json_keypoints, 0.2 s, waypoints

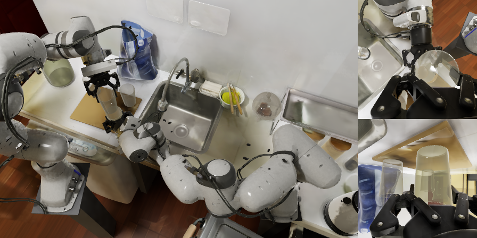R 291 280 94, 79 49 -38, -53 85 0, 74. L 282 281 236, -46 -21 -87, -42 91 0, 75. Camera -428 -56 1222, 53 2 -85, 4 -100 0
{"right": {"points": [196.8, 221.0, 139.2, 316.0, 239.7, 94.0, 266.5, 319.4, 93.7]}, "left": {"points": [336.9, 305.4, 340.1, 262.4, 324.0, 236.3, 302.0, 237.6, 235.9]}}

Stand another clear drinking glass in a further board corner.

{"right": {"points": [196.7, 219.9, 136.8, 319.8, 232.3, 91.6, 262.3, 324.7, 91.2]}, "left": {"points": [352.1, 345.7, 342.4, 285.9, 348.3, 238.7, 306.8, 297.2, 238.8]}}
